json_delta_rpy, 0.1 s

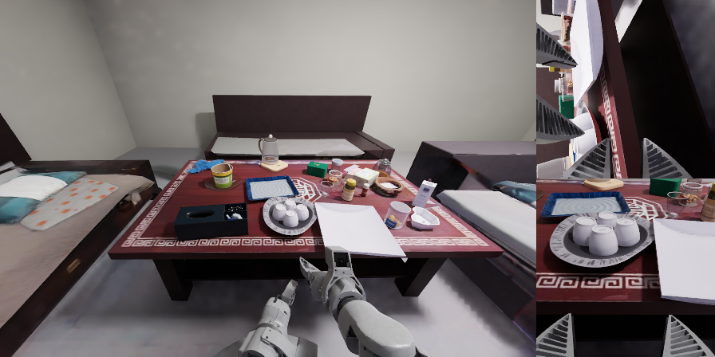R 409 -132 109, 83 0 -56, 1 -100 0, 86. L 343 -51 70, 82 -38 -42, -38 18 -91, 28. Base. Camera 37 24 624, 87 0 -50, 1 -100 1

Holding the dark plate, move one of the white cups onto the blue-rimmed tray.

{"left": {"grip": 0.23}, "base": {"forward": 4.9, "left": 1.2, "turn_left": 0.0}}
